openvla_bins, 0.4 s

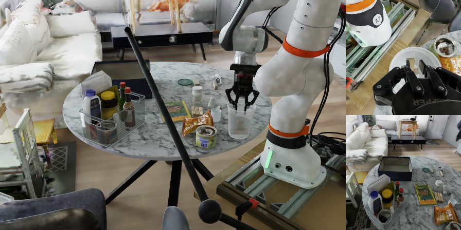R 271 -12 1321, -10 99 -9, -98 -9 16, 31. Camera 751, -1 -87 -49

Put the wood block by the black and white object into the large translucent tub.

127 72 137 145 126 125 106
